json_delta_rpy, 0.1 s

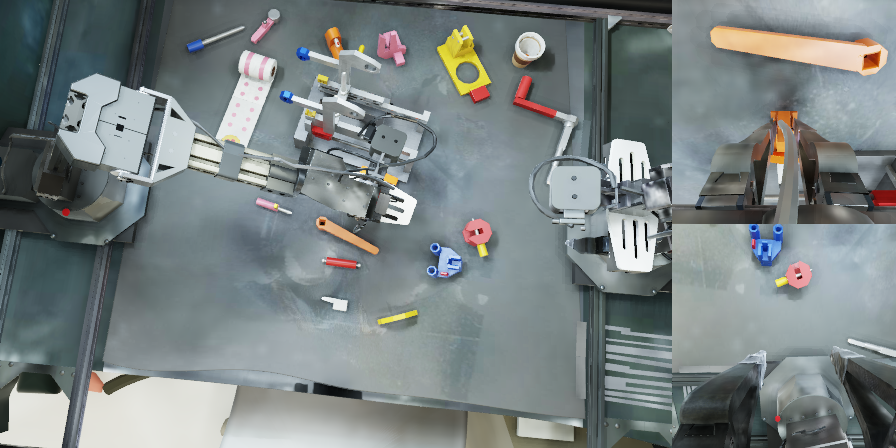R -36 -281 244, -1 25 -97, 100 2 -1, 50. L 19 -19 25, 26 -8 -96, 26 97 -1, 12. Camera -196 22 919, 19 1 -98, 9 -100 1

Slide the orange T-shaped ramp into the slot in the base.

{"left": {"position": {"x": 3.1, "y": -0.1, "z": -0.1}, "grip": 0.00}}
